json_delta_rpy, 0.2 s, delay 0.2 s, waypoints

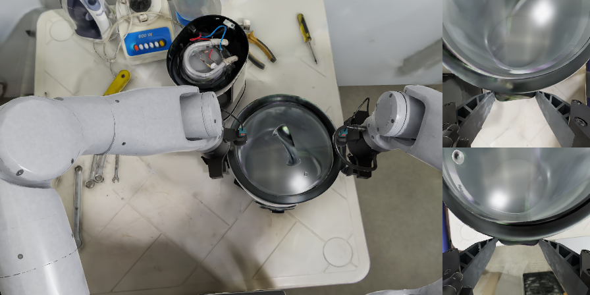R 354 -279 169, 2 20 -98, 99 -10 0, 66. L 371 -7 161, 0 -22 -97, -100 -2 0, 64. Camera 95 10 1150, 29 -2 -96, -6 -100 0

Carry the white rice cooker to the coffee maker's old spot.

{"right": {"position": {"x": -0.9, "y": 0.5, "z": -3.4}, "rotation": {"roll": 0.2, "pitch": -0.2, "yaw": -0.4}, "grip": 1.00}, "left": {"position": {"x": -0.6, "y": -1.5, "z": -1.3}, "rotation": {"roll": -0.3, "pitch": -0.2, "yaw": -0.3}, "grip": 1.00}}
